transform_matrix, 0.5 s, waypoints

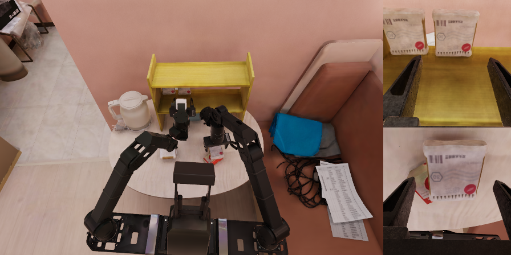R 350 -125 70, -1 -4 -100, 20 -98 4, 84. L 523 36 210, 100 3 -2, 3 -100 1, 72. Camera -182 -47 1010, 57 4 -82, 4 -100 -2
right matrix: 0.979 0.205 -0.007 0.350 0.204 -0.978 -0.045 -0.125 -0.016 0.042 -0.999 0.070; gripper: 0.084
left matrix: 0.016 0.034 0.999 0.523 0.013 -0.999 0.034 0.036 1.000 0.012 -0.016 0.210; gripper: 0.072

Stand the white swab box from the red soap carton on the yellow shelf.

right matrix: 0.978 0.207 -0.013 0.349 0.206 -0.978 -0.045 -0.125 -0.022 0.041 -0.999 0.044
